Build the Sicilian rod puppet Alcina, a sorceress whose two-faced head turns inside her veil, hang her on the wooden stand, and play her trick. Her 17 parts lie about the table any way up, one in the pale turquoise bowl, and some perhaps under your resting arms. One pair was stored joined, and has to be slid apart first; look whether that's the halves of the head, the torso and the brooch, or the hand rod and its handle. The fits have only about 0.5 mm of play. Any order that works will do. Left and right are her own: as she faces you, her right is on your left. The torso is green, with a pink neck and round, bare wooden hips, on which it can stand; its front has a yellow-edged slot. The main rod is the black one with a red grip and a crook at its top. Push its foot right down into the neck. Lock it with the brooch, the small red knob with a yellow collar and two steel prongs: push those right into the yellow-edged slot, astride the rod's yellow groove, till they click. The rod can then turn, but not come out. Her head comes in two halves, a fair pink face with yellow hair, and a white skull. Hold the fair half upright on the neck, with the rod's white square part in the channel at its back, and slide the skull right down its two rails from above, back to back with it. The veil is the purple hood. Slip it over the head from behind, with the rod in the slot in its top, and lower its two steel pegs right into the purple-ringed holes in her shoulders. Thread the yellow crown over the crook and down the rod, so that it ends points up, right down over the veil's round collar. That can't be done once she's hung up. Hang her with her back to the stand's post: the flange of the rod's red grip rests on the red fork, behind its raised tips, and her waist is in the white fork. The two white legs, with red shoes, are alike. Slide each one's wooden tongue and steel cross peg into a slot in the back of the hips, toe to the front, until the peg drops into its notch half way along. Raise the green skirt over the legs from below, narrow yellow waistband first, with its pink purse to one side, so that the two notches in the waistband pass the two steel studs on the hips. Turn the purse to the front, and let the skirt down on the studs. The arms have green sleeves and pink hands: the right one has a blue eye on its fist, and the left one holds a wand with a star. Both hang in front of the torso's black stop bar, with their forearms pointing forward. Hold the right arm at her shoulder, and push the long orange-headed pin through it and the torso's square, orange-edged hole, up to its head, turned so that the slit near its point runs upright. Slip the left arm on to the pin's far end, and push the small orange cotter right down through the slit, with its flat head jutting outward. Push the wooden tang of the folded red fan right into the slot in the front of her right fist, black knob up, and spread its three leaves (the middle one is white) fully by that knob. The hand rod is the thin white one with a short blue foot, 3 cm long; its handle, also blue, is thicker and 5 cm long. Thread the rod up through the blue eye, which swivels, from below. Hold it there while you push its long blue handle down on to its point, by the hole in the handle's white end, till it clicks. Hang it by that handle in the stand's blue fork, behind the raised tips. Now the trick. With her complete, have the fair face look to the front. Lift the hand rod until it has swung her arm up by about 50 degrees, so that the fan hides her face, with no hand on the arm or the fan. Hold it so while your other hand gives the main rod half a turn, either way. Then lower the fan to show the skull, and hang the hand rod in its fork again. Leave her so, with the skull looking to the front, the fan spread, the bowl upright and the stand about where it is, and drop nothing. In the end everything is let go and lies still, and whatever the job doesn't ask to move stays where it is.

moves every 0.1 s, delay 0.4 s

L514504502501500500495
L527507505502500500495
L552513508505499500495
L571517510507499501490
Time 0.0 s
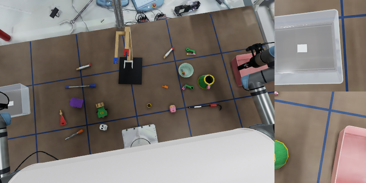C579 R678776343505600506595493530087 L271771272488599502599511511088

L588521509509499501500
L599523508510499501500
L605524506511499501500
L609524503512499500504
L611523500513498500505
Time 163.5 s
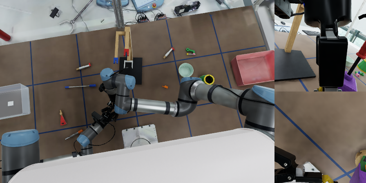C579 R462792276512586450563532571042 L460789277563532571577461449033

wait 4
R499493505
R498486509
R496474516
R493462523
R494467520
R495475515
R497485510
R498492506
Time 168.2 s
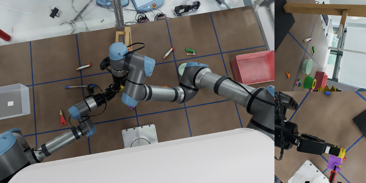C579 R471732297493595471563527573048 L467761303581527553512405530033

L506497493
L503499496
L502500498
hold
hold
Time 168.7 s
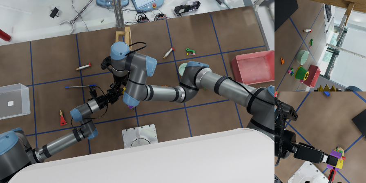C579 R472731298493596471563527573048 L472757299582524551502408540033

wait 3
L503498495
L506496490501499500490
L511493484
L514491480
L514491480504499502490
L513491482506499504490
L510493486512499509490
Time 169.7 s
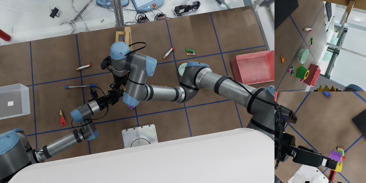C579 R472731298493595471563527573048 L473757297582525551503408540033

L507496489517499513490
L506497492521500516490
L504498493524500517490
L504499494525500518490
L504499494525500519490
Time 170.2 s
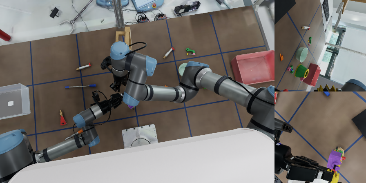C579 R472731298493595471563527573048 L478754291581524553505406535033

L504500494525500519490
L503500494525500519490
L503501495526500519490
L503501496526500519490
L503501496528500520490
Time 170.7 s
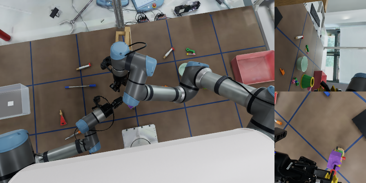C579 R472731298493595471563527573048 L479753289577525559522403511033

L503502496529499521490
L504504495531499523490
L504504495533499525490
L504505495535499526490
L503505495535500527490
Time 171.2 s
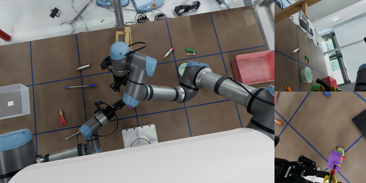C579 R472731298493595471563527573048 L480753287572522566541410485033

L503506496536500527490
L503507496536500527490
L503508496535500526490
L502509496535499526490
L502510497534499525490
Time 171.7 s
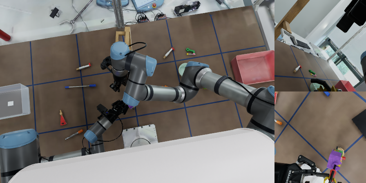C579 R472731298493595471563527573048 L481755286567516573562434458033

L502512497533499524490
L502517497527500520490
L501523499518501515490
L501520500511501510490
L501515500506501506490
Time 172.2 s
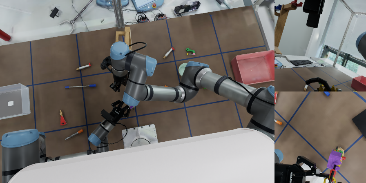C579 R472731298493595471563527573048 L482757285564506577575472440033

L500509501503501503490
L500504501
L499502501
hold
hold
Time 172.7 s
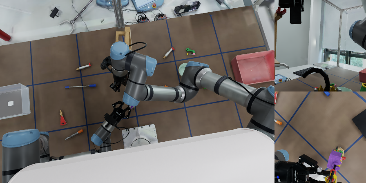C579 R472731298493595471563527573048 L483762284564501577577495436033

hold
hold
hold
hold
L500505500500501500490
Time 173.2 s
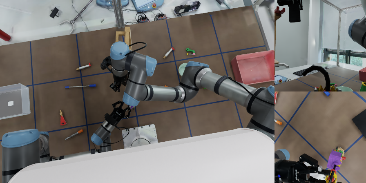C579 R472731298493595471563527573048 L483763284564501577577496436033

L501510499500503500490
L501518499501506500490
L501525499501509500490
L500531499501511500490
L500535500501513500490
L500537500502514500490
L500538500502514500490
L500535500502513500490
L500531500501511500490
